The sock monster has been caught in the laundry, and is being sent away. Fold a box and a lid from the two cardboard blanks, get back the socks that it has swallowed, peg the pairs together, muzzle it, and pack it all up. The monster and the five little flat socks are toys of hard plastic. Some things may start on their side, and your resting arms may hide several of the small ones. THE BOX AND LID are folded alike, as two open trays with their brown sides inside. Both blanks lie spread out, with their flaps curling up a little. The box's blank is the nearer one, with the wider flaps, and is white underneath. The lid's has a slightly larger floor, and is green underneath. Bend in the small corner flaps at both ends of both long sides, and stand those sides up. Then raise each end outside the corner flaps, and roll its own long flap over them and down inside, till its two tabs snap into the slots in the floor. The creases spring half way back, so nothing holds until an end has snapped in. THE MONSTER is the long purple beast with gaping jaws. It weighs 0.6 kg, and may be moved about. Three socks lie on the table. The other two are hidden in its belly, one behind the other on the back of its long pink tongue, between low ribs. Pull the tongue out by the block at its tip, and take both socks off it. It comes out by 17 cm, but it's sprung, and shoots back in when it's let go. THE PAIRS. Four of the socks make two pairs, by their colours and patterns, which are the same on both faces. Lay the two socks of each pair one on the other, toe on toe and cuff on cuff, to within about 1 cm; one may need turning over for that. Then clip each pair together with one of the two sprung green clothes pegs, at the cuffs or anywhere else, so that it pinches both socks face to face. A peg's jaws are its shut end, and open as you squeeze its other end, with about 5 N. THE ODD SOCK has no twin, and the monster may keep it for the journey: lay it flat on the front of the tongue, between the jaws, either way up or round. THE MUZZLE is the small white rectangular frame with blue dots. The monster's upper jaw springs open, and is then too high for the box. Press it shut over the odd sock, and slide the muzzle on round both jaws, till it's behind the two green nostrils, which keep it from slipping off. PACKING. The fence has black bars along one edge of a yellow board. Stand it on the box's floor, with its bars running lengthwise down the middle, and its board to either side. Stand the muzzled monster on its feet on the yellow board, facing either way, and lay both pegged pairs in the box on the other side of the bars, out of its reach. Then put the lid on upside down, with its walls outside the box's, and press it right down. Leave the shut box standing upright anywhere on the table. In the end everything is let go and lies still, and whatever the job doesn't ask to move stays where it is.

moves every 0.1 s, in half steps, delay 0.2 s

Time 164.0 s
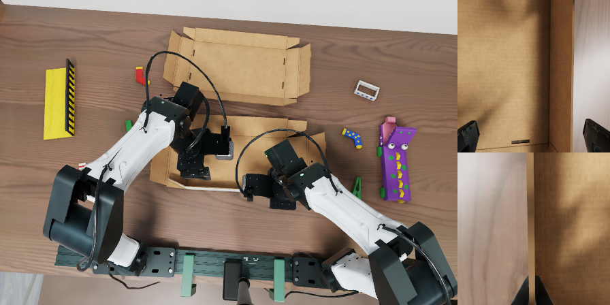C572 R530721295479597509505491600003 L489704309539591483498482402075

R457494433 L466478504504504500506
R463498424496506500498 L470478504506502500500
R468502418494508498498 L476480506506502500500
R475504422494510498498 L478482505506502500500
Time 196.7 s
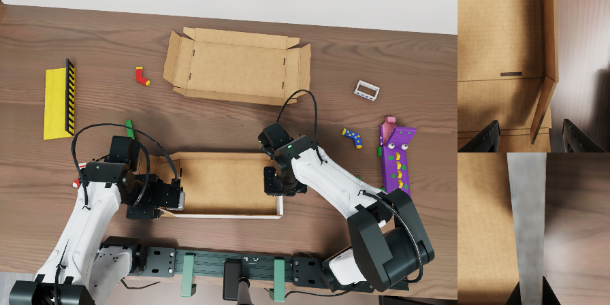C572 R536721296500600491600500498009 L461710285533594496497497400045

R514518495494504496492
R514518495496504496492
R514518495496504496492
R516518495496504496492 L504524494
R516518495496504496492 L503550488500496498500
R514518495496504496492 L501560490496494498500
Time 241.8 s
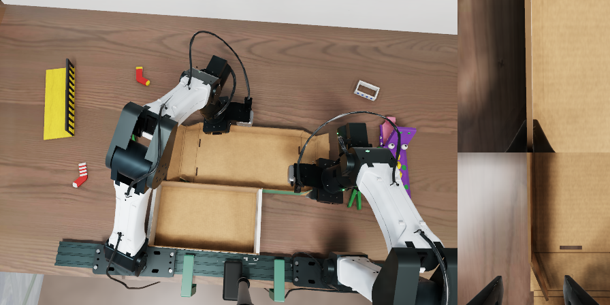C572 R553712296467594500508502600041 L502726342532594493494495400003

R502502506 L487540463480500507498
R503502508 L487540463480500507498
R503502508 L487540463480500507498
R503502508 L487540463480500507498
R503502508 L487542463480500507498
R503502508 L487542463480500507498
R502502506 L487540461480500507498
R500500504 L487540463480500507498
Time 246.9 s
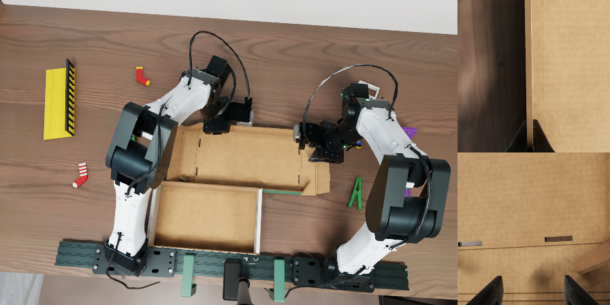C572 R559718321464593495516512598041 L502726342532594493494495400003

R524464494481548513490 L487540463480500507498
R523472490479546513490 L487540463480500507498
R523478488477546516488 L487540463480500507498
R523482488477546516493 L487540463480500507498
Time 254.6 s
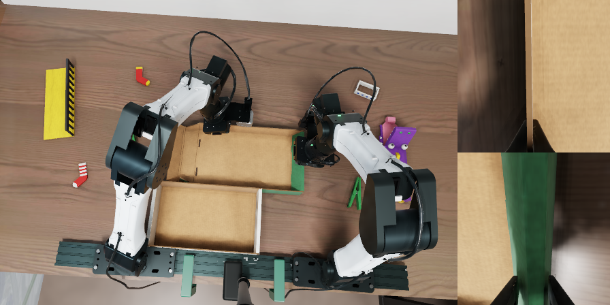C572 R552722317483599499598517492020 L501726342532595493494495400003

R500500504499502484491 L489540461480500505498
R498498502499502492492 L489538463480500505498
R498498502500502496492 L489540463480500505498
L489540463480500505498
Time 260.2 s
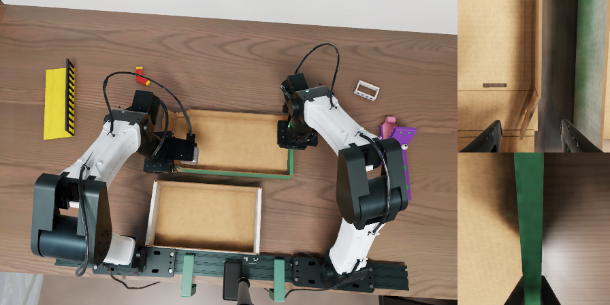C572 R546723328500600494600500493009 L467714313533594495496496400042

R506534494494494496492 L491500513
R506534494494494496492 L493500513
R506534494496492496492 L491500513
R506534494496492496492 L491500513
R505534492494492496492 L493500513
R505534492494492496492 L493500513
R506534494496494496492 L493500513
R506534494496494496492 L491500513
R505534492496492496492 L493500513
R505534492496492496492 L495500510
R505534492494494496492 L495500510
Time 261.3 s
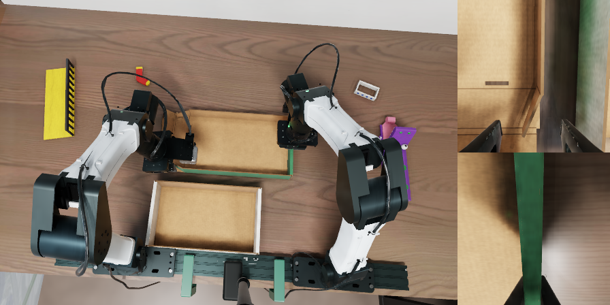C572 R546723328500600494600500493009 L467714313533594496496497400042

R505534492494492496492 L495500510
R506534494496492496492 L495500510
R506534494496492496492 L495500510
R505534492494492496492 L495500510
R505534492494492496492 L497500508
R506534494496492496492 L498500506
R506534494496492496492 L500500506
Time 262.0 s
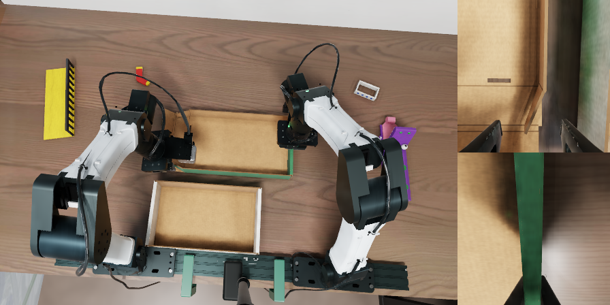C572 R546723328500600494600500493009 L466714314533594497496498400042

R506534494496492496492 L500500506
R505534492496492496492 L500526504
R505534492494492496492 L500554502500504500500
R505534492494492496492 L501562508494504500500
R506534494496494496492 L501558516488504501500
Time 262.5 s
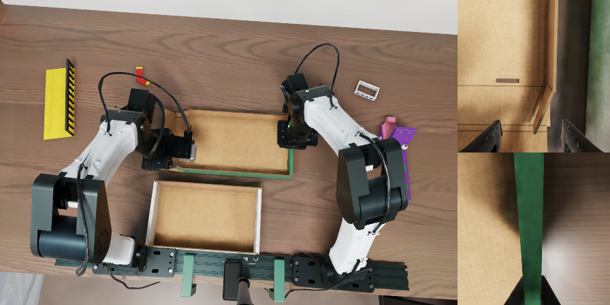C572 R546723328500600494600500493009 L466715316534594500496502400042

R506534494496494496492 L501532548492502501500
R505534492494492496492 L503510580
R506534494496492496492 L505464572
R506534494496492496492 L503430544
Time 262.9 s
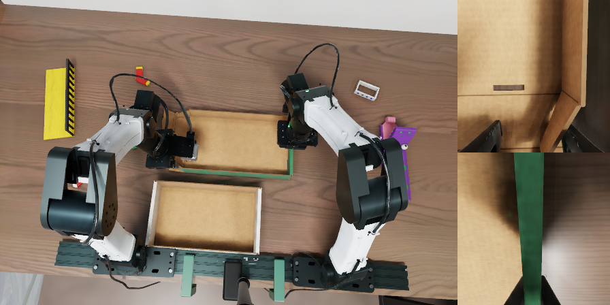C572 R546723328500600494600500493009 L467723320534594496494497400042

R505534492494492496492 L503436550
R505534492494492496492 L505452578506500500500
R506534494496492496492 L505472574506500500500
R506534494496492496492 L502502566
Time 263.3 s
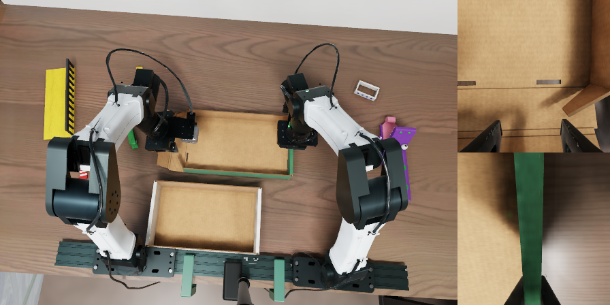C572 R546723328500600494600500493009 L467714330534594496494498400042

R505534492494492496492 L503512568
R505534492494492496492 L503514572
R506534494496492496492 L501514574
R506534494496492496492 L501516578
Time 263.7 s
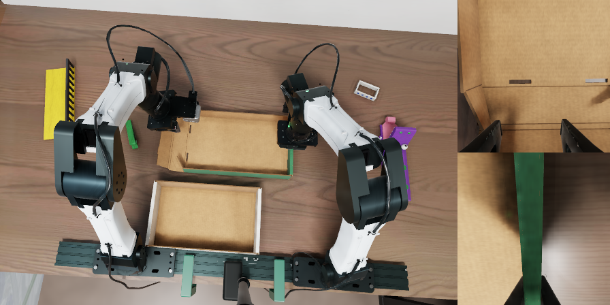C572 R546723328500600494600500493009 L468713342534594498494500400042

R506534494496492496492 L501516572
R505534492496492496492 L501542538
R505534492494492496492 L499562508
R505534492494492494492 L498562474
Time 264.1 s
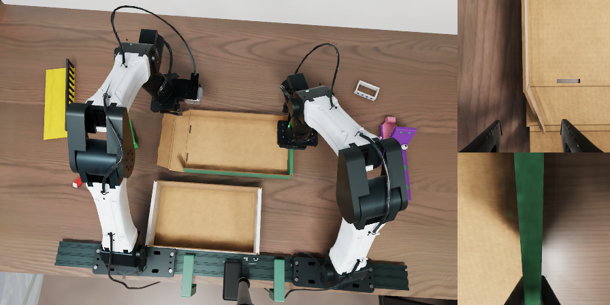C572 R546723328500600494600500493009 L469714354534594498494500400042

R506534494496492496492 L494558438490500501500
R506534494496492496492 L494536414490500501500
R505534492494492496492 L494500414
R505534492496492496492 L496456440500486496500
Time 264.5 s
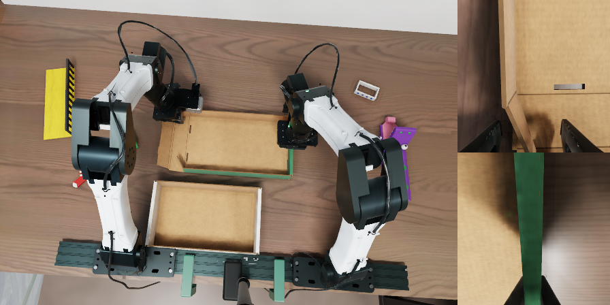C572 R546723328500600494600500493009 L469725350534594495494497400042

R506534494496492496492 L500434464495474492500
R505534492494492496492 L499430486491460487500
R505534492494492496492 L497432488485452483500
R506534494496492496492 L489452487481450481500
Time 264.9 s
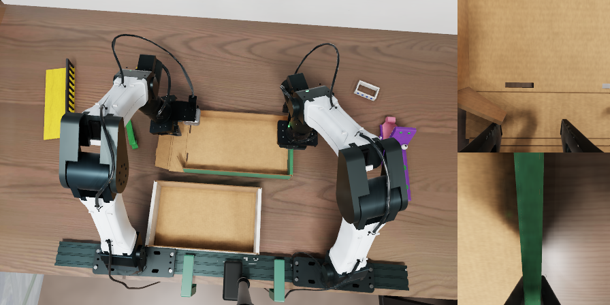C572 R546723328500600494600500493009 L468719341536593497499498400042

R506534494496492496492 L485468485479450479500
R505534492494492496492 L481480483478450477491
R505534492496492496492 L478486475474450476491
R506534494496492496492 L478486475476452476489
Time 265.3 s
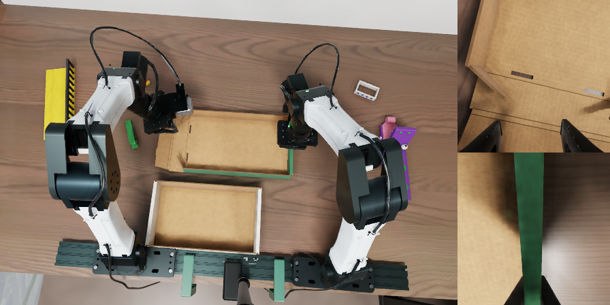C572 R546723328500600494600500493009 L465713340544590500521490403040

R505534492494492496492 L480484477476452476493
R505534492494492496492 L483482479478454475491
R506534494496492496492 L483484481478454475494
R506534494496492496492 L483486483478454475491
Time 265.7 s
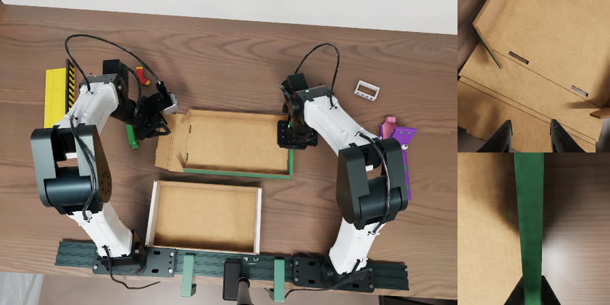C572 R546723328500600494600500493009 L460712337554584502542475413026

R505534492496492496492 L483488485478452475494
R505534492494492496492 L485492491478452475494
R505534492494492496492 L486494495478452473500
R506534494496492496492 L490496497476454474500
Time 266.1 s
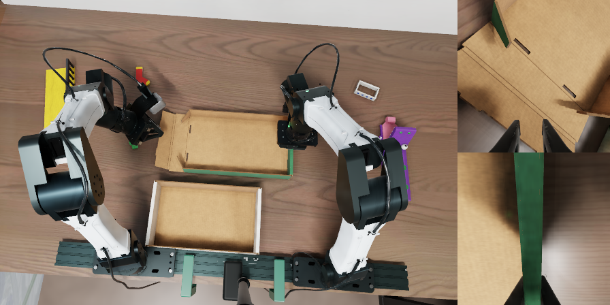C572 R546723328500600494600500493009 L456712334562578507557461427016

R506534494496492496492 L490498499476454474500
R505534492494492496492 L492502499476454474500
R505534492494492496492 L492504499474452474500
R506534494496492496492 L492504497472452474495
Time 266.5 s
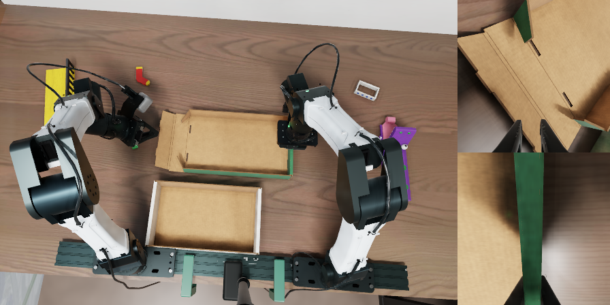C572 R546723328500600494600500493009 L453713335568572516566449445014

R506534494496492496492 L490502497472452472495
R505534492494492496492 L494512496474454472500
R505534492494492496492 L500520498476456474500
R506534494496492496492 L506518494476466478500
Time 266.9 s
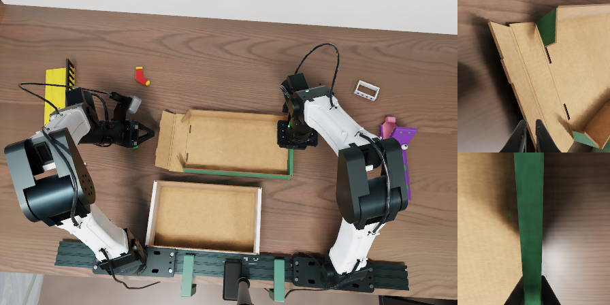C572 R546723328500600494600500493009 L450715335571566525570437467008

R506534494496492496492 L509518491477472480500
R505534492494492496492 L506518494481476483500
R505534492494492496492 L506520494483480485500
R506534494496492496492 L505522492483482487500
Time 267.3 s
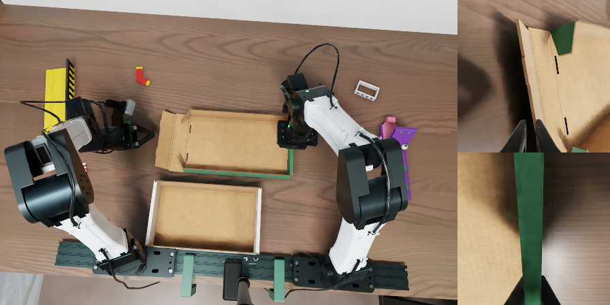C572 R546723328500600494600500493009 L450718336572561533569430482008

R506534494496492496492 L505522492483484487500
R505534492494492496492 L507526489481484487500
R505534492494492496492 L507528489483486487500
R506534494496492496492 L507524487483488489500
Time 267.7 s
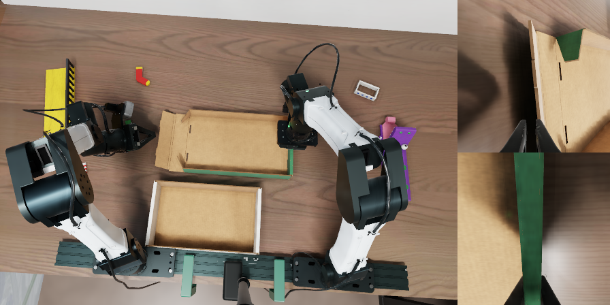C572 R546723328500600494600500493009 L450720336571560537567427489008

R506534494496492496492 L505518488485492491500
R505534492494492496492 L505514490487494493500
R505534492496492496492 L503512492490496495500
R506534494496492496492 L503512492492496495500
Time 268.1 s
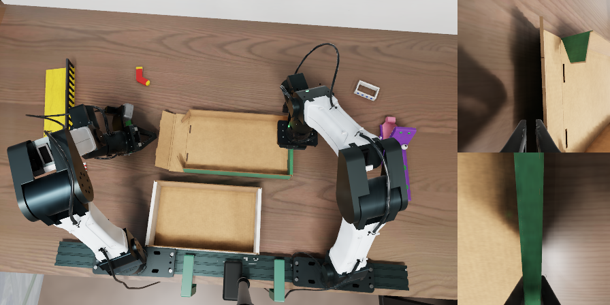C572 R546723328500600494600500493009 L451722336571559538565425494008

R505534492494492496492 L503512492492498495500
R505534492494492496492 L503514490492498495500
R506534494496492496492 L503514490492498497500
R506534494496492496492 L503512490492498497500
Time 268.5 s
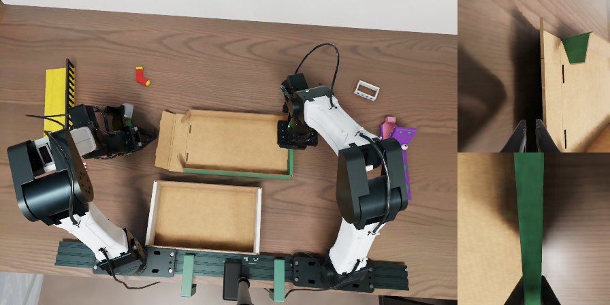C572 R546723328500600494600500493009 L451722336571559538565424494008

R505534492494492496492 L503512492492498497500
R505534492494492496492 L503512492492498497500
R506534494496492496492 L503512492492498497500
R506534494496492496492 L503512492492498497500
R505534492494492496492 L503512492492498497500
R505534492494492496492 L503512492492498497500
R506534494496492496492 L503508492494498496500
R506534494496492496492 L502506494
R505534492496492496492 L502504496
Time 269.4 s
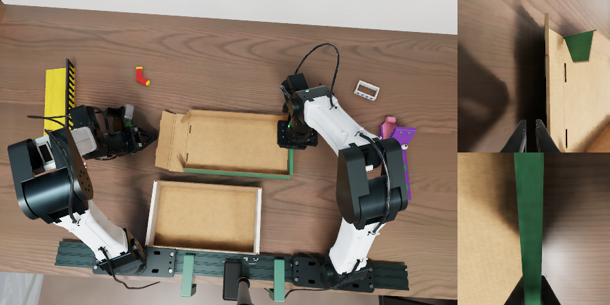C572 R546723328500600494600500493009 L451723335572559538564424496008

R505534492494492496492 L502502496
R505534492494492496492
R506534494496492496492
R506534494496492496492 L528496496
R505534492494492496492 L556490494
R505534492494492496492 L564474494497500492512
R506534494496492496492 L558454498497498490513
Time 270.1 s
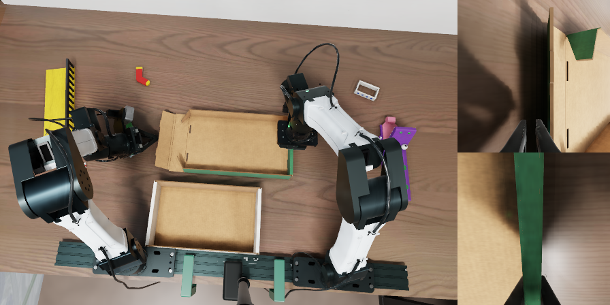C572 R546723328500600494600500493009 L452724334572558538564423498008

R506534494496492496492 L548456503499498488523
R505534492496492496492 L550460503499498486517
R505534492494492496492 L560472500499500486519
R505534492494492496492 L566480498499502486511
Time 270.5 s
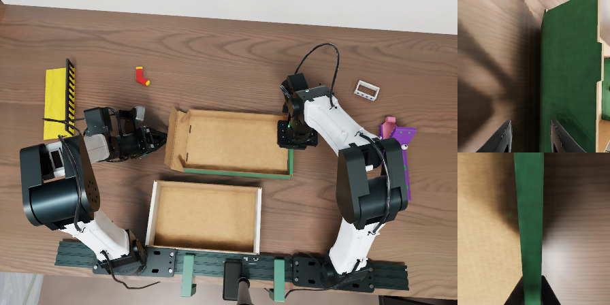C572 R546723328500600494600500493009 L460721334574556537561421499031

R506534494496492496492 L570486493497502488500
R506534494496492496492 L562490492495500492500
R505534492494492496492 L544492493496500496500
R505534492494492496492 L532496496497498512493
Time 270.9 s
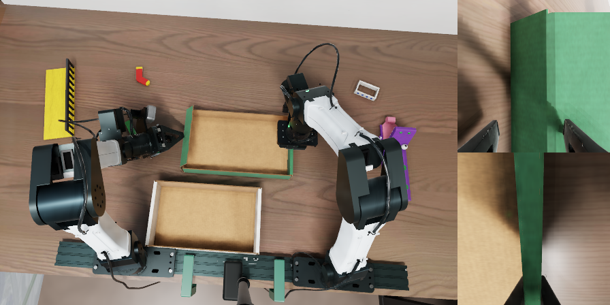C572 R546723328500600494600500493009 L469720334577552538557418498046

R506534494496492496492 L526500498500500526493
R505534492496492496492 L518502499503500542492
R505534492496492496492 L508508501505498550500
R505534492494492496492 L506508506508500554494
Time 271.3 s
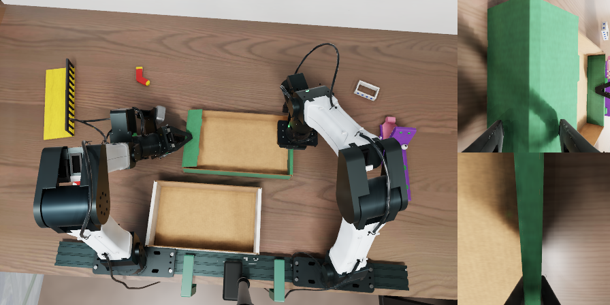C572 R546723328500600494600500493009 L474719333575556536560420499039

R505534492494492496492 L506508506508502556500
R505534492496492496492 L504508506508504558494
R506534494496492496492 L504508506510504557500
R505534492494492496492 L502508506510504557494
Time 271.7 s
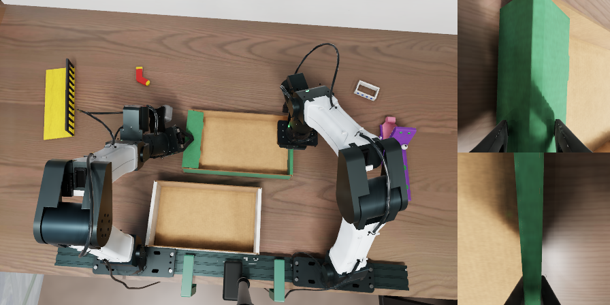C572 R546723328500600494600500493009 L475721333558572538578437500032

R505534492496492496492 L500508504508504558495
R506534494496492496492 L498506506508504556493
R505534492494492496492 L498504506508506556495
R505534492494492496492 L496502506508506556494
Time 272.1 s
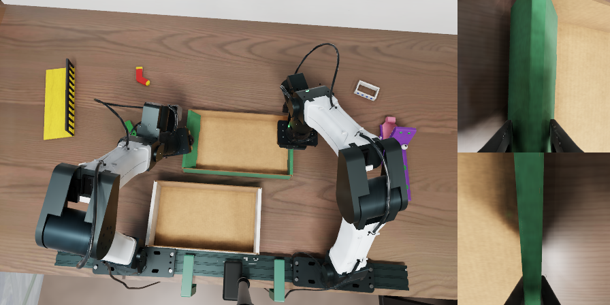C572 R546723328500600494600500493009 L475723333536585538592462499025

R506534494496492496492 L496502506508504556495
R506534494496492496492 L491504509507504546480
R505534492496492496492 L486504507507502538481
R505534492494492496492 L496502506503504522490
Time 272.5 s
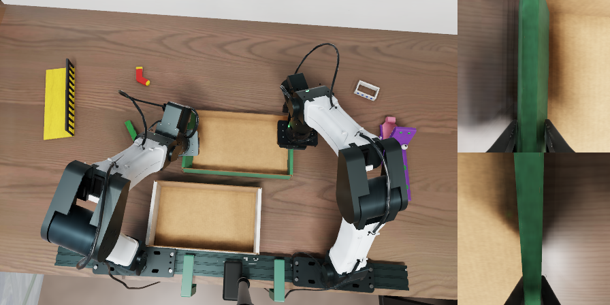C572 R546723328500600494600500493009 L474724333512591539599488497015

R505534492494494494492 L498500506501498510492
R505534492494494494492 L498500506500498506492
R505534492496494496492 L500500506500498506492
R505534492494494496492 L500500506
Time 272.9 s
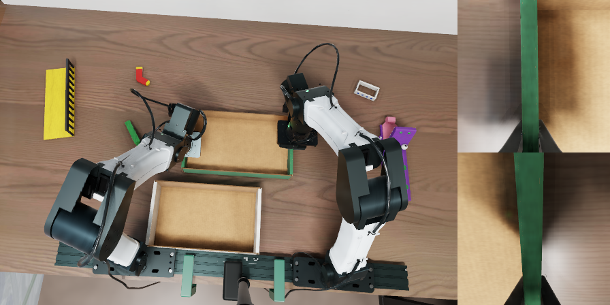C572 R546723328500600494600500493009 L473724333504591540600498494009

R505534492494494496492 L500500506
R505534492494494496492 L500500506
R505534492494492496492 L500500506
R505534492494492496492 L500500506
R505534492494492494492 L500500506
R505534492496492496492 L500500506
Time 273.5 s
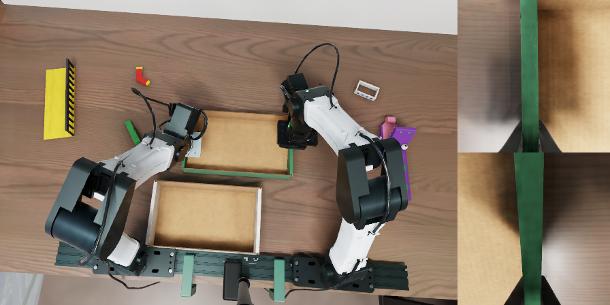C572 R546723328500600494600500493009 L473724333504592540600499494009

R504526494496494496514 L500502506
R502518496496496498507 L500500506
R502508496498498498519 L500502504
R500484500504500502512 L498500504
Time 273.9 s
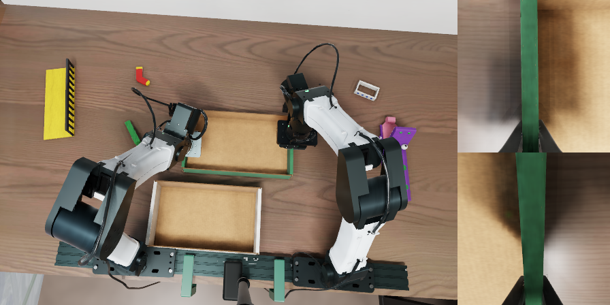C572 R546724328500600493600499493014 L473724333503592540600499494009

R498450504506498502507
R498420504506496502500
R499420514510496501500
R493406518516494503500 L502492526500500502492
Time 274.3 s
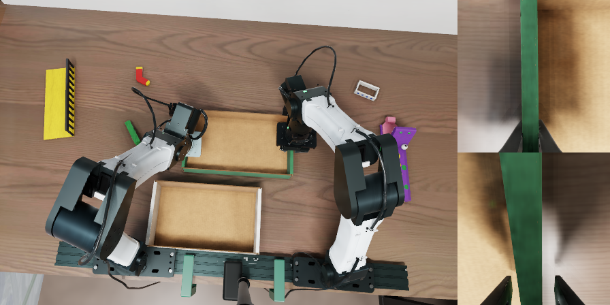C572 R546724326501599488600498491029 L473724333503592540600499494009

R493398509514494503500 L503482546500500500492
R492414507514494503500 L503480544
R481430489518494503505 L500482556
R473446458514494501505 L501484572
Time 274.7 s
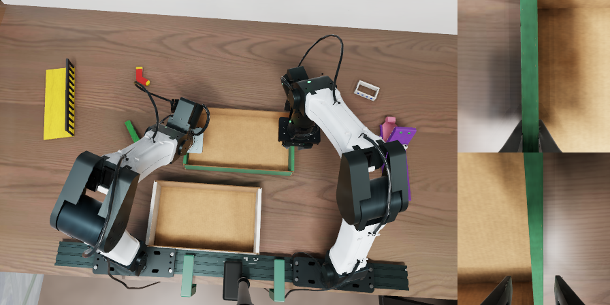C572 R546714325501599487600498491029 L474724336503592538600499495009

R470452436510494499500 L500484584506502500492
R471460424508494499500 L500484584506502500492
R473468422508496499500 L500484586506502500492
R475472422506496500500 L502484584506502500492
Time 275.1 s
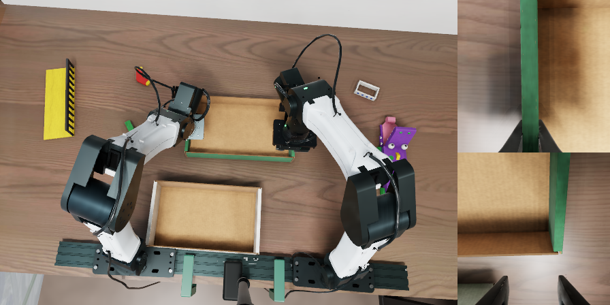C572 R540707320500600493600500493034 L474724345503593538600498496009

R475474422506498500508 L502484584506504500492
R475474422506498500508 L500482586506504500492
R475476422506498500500 L498482584506504500492
R475476422508500499500 L498484586506502500492
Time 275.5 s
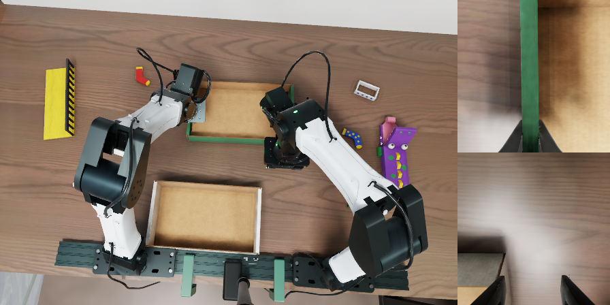C572 R534704308500600494600500495039 L475724357503593538600498497009

R477478419506500500500 L500482586506502500492
R479478421 L500484586506502500492
R479480425506500500500 L500486582506504500492
R481484431506500500500 L497486578506504500492
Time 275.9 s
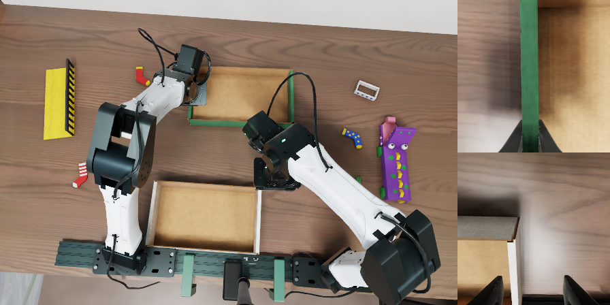C572 R528700295500600495600500496041 L475724370502593538600498497009

R486486439506502500500 L497486568506504500492
R493488448506502500500 L498488558506502500492
R502492466 L497488542
R509504479 L496492534
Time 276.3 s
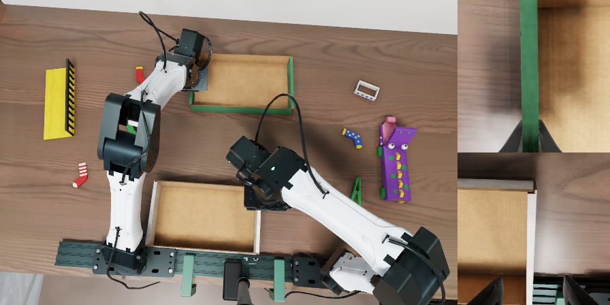C572 R522698284500600496600500497041 L476724381503592538600498497009

R511516487 L496494528
R511520489 L494498526
R507516491506496500500 L493500522
R508514493506496500500 L493502522
